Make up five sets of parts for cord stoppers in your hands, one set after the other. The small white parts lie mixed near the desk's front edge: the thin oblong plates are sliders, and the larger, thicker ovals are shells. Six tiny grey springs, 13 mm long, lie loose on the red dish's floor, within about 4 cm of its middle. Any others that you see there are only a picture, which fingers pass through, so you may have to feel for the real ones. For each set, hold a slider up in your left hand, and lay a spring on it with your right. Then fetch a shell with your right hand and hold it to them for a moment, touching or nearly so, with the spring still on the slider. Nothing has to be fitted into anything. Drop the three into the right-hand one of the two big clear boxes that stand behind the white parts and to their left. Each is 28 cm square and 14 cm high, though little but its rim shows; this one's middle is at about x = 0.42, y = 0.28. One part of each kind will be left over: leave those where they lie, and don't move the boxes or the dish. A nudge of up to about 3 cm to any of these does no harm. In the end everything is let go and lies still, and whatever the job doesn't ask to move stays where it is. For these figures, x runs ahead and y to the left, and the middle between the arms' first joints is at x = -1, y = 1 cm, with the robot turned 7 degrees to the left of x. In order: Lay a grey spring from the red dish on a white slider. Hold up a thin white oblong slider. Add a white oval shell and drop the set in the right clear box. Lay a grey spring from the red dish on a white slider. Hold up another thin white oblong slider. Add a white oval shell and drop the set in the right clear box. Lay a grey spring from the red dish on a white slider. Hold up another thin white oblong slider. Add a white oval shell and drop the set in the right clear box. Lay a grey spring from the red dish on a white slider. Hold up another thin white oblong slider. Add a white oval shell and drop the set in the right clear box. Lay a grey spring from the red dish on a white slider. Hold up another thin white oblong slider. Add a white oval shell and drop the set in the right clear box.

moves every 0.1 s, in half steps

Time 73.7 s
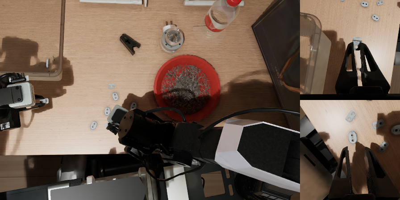C581 R503700256460591510549512587021 L457674272565575511516501401008

R495524491516488502500 L457486502500504500500
R495526489516488500500 L457486502498502502500
R499520492510492499500 L469492502
R497518496506494499500 L477492503498500500500
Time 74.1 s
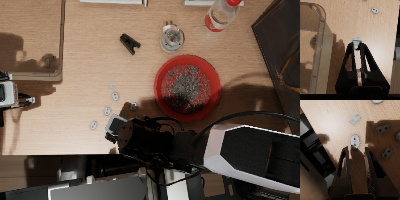C581 R502704255458590515543505590021 L451671272565575510513501401008

R496516499508494499500 L480492501498504500500
R496516499508494501500 L482492502498504500500
R498516498506496501500 L484494500
R500514498 L486496500498502502500
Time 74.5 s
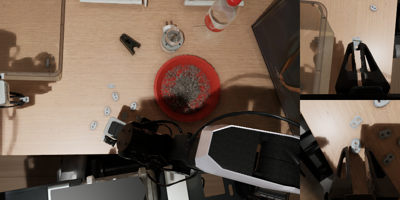C581 R501706255457588518541502591021 L448669273565575507510501400008

R500514498 L488492500498504502500
R498512502 L490490501498504500500
R500510502 L492494499
R500506500 L494500499
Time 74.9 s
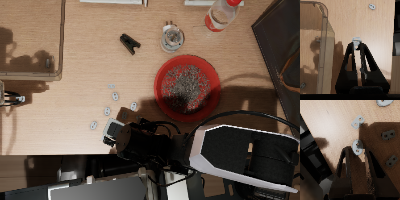C581 R500708255457588518540502591021 L447667273565575506508501400008

hold
hold
hold
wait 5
R500504502502498500500
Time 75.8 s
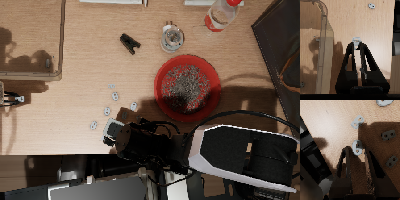C581 R500708255457588518540501592021 L447667273565575505508500400008

R497510504
R500512502
R502514502
R500508500500500498495
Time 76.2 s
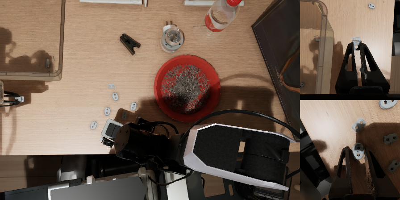C581 R499710255456588518539500592021 L447667273565575505508500400008

R502504500500500498495
R502502500500500498491
R504504501498500498492
R504504501498500498493
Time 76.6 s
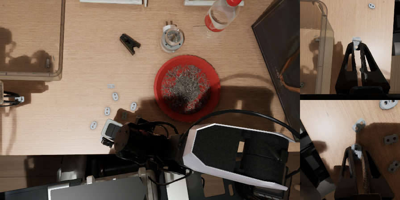C581 R499710255456588518539500592013 L447667273565575505508500400008

R504504501500500498494
R504502501500500498495
R502502500500500498495
R502490500500500500506
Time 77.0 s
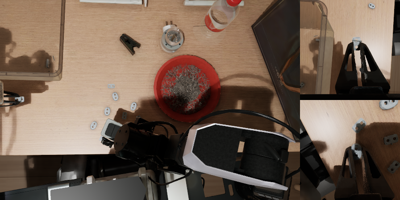C581 R499710255456588518539500592012 L447667273565575505508500400008

R502478500
R502480500
R494484501
R494492499
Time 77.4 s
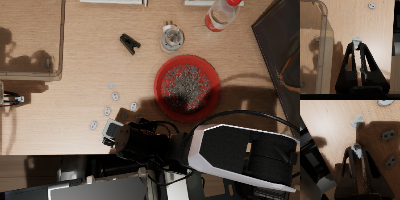C581 R500708255458589518538500592013 L447667273565575505508500400008

R494492499
R496494501
R496494501
R496494499
R496496499
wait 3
R500488500 L501498504
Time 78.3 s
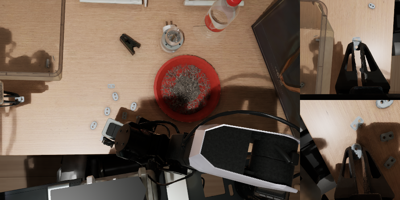C581 R500708255457589518539500592013 L447667273565575505508500400008

R500476500 L501498506
R495452505501498504500 L500498514
R491434509503494508500 L499500520
R483424518504492515500 L501502526
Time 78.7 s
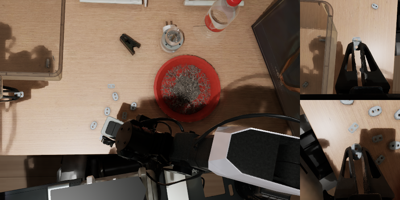C581 R499698256454587519536499593013 L446667276565575506508501400008

R479426523506492517500 L501504526
R480430530506492515500 L501504526
R475436535504492515500 L500504528
R468440544504492515500 L500504530
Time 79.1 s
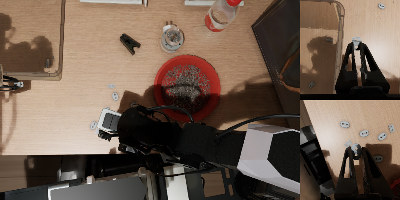C581 R494685262444581518530500596013 L446667281565575506508501400008

R465444548504492515500 L500506530
R480468530503496508500 L502506518
R477472533503498508500 L502506518
R470470540503492510500 L501504524
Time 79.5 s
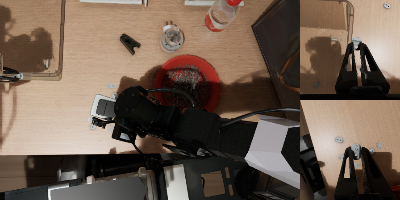C581 R489677268437576517525499597013 L446667285565575506508501400008

R460462555504492515500 L500504530
R475480537501498508500 L501506520
R475486537501496506500 L501506520
R466484544501492510500 L501504524
